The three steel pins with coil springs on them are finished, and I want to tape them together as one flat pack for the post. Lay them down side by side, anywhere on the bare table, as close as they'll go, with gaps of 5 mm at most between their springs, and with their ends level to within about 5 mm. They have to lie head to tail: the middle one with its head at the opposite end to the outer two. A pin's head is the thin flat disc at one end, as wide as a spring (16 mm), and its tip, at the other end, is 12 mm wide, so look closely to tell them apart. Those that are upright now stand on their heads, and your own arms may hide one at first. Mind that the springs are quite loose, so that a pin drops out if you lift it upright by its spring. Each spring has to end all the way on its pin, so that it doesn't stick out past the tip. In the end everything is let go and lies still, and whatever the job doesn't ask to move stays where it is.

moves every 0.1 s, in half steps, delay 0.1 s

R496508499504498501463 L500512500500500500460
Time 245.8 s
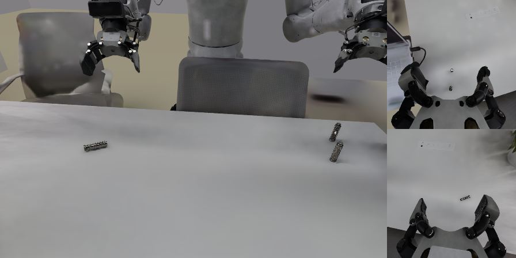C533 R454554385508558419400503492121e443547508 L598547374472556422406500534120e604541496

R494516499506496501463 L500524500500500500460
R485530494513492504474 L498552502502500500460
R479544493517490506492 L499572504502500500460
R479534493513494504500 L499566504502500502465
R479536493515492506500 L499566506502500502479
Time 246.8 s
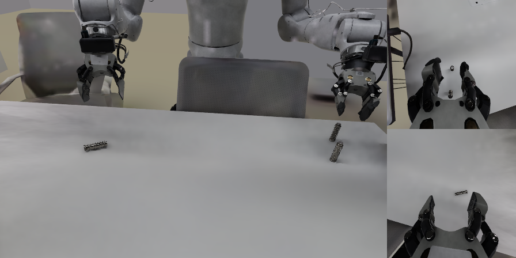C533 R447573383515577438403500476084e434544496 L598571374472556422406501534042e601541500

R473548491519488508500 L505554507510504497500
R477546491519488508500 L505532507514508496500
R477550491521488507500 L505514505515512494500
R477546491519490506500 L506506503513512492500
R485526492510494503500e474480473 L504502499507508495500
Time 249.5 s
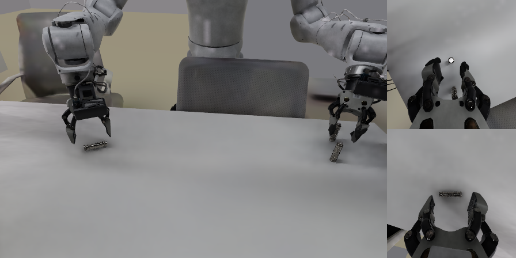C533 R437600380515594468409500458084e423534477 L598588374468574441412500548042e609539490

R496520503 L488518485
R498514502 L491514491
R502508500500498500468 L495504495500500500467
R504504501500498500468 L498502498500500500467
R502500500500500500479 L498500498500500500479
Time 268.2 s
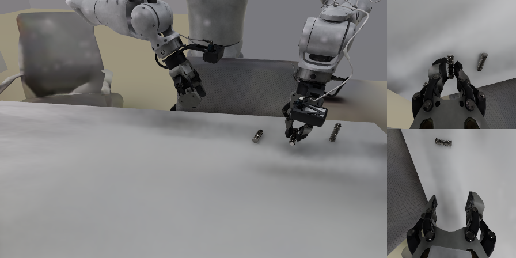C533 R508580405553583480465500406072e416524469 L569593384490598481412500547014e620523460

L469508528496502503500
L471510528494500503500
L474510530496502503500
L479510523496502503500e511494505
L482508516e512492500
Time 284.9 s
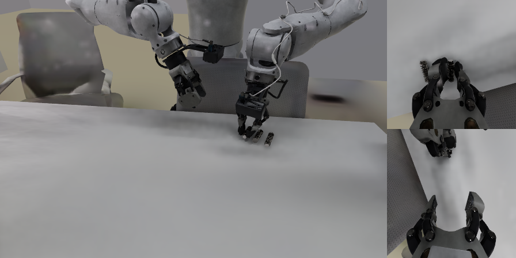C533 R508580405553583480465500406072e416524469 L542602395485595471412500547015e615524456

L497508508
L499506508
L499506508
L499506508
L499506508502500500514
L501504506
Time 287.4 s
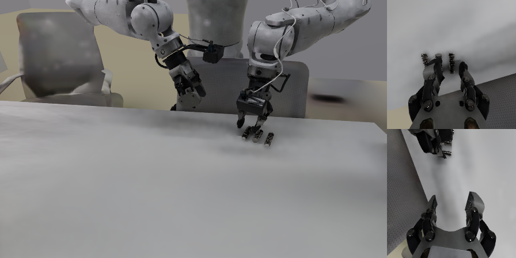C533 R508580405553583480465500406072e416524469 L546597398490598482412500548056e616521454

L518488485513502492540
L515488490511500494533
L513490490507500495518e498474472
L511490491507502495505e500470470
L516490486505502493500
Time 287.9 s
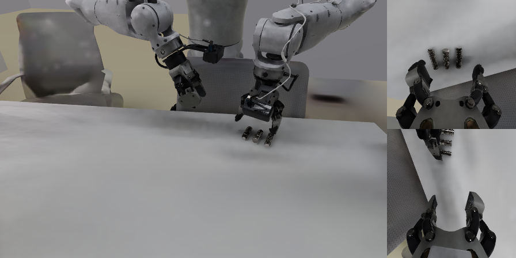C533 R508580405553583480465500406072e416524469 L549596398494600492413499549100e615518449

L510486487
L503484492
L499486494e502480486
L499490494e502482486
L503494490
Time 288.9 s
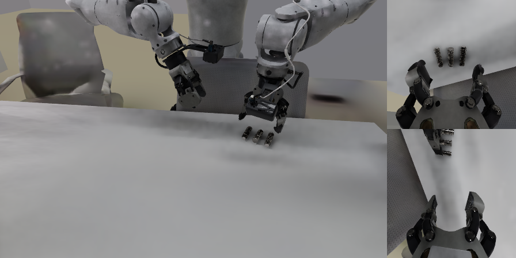C533 R508580405553583480465500406072e416524469 L552594396497600494413500549101e615513445

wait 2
L500508500502500500500
L500516500
L500530500500496500500
L499540504500494500500
L501544510e489502495
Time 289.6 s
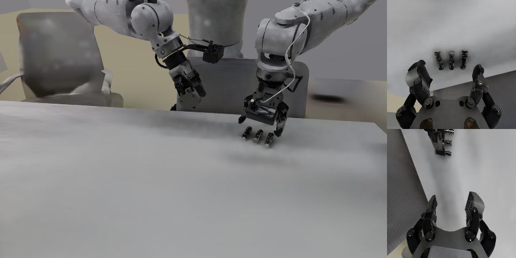C533 R508580405553583480465500406072e416524469 L551598395496600493412500547101e614514445

L501538510e491500493
L504524499
L500514498
L500508502502500500484
L501506504502500500484
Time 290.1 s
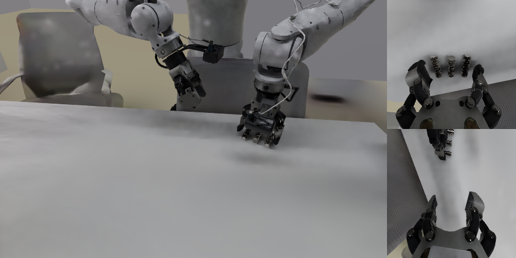C533 R508580405553583480465500406072e416524469 L552604396497600494412500547095e613515444

L499504504502500500475
L499500504500500500484
L501498504500500500476
L501498504500500500484e503488492
L503498504500500498482e503486492
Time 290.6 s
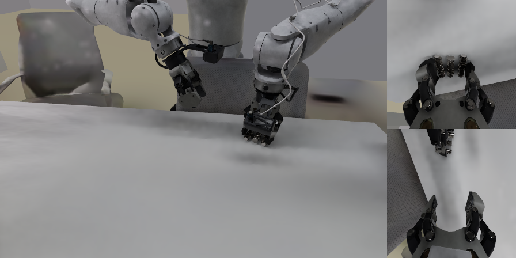C533 R508580405553583480465500406072e416524469 L551603396496600495412499547062e612514444

L502498502500500498490
L502498502500500500491
hold
hold
hold
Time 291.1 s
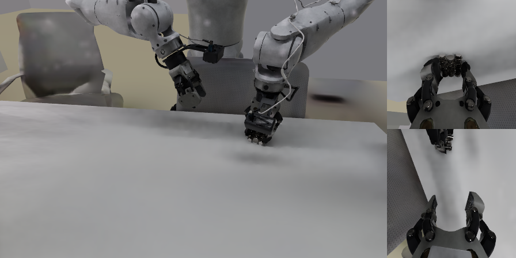C533 R508580405553583480465500406072e416524469 L552603396497600495412500547047e613513443

hold
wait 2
L500500500500500500512
L500500500500500500513
L500500500500500500509
hold
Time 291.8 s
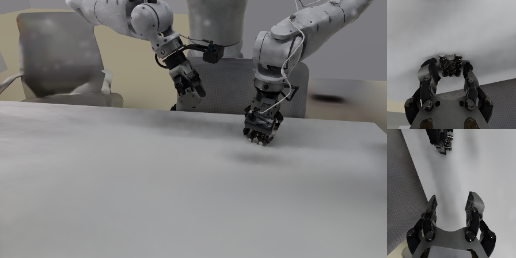C533 R508580405553583480465500406072e416524469 L552603396497600494412500547058e613513443

hold
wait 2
L500494500
L500486500
L500464498
L499446496
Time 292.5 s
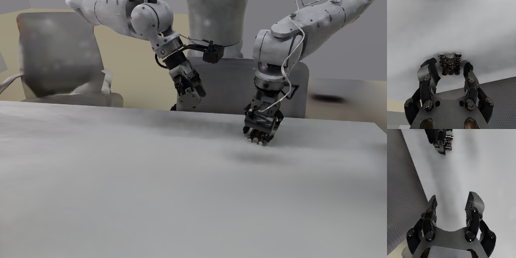C533 R508580405553583480465500406072e416524469 L552600397497600495412500547059e614511443

L497438494
L497438494
L499454494e510464485
L499470494e508468483
L503486496
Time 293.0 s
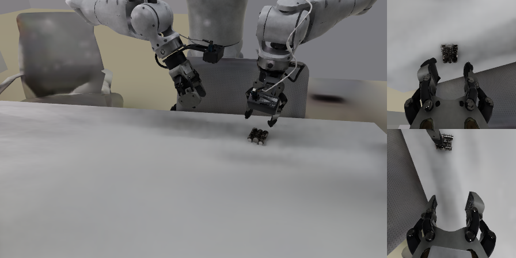C533 R508580405553583480465500406072e416524469 L551588397497600495412499547059e617506441

L501494496
hold
hold
hold
hold
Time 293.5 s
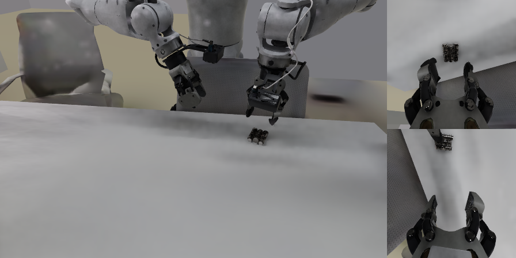C533 R508580405553583480465500406072e416524469 L551588397497600495412500547059e618504440

hold
hold
hold
hold
hold
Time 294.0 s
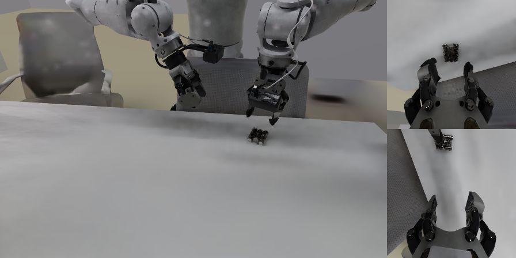C533 R508580405553583480465500406072e416524469 L552588396497600494412500547059e618504440

hold
hold
hold
hold
hold
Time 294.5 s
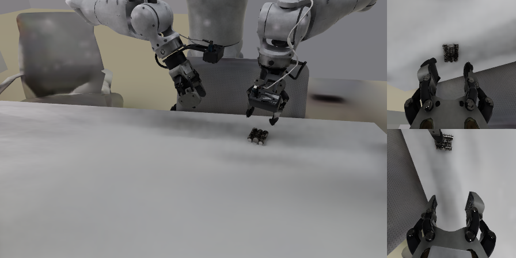C533 R508580405553583480465500406072e416524469 L552588396497600494412500547059e618504440

done
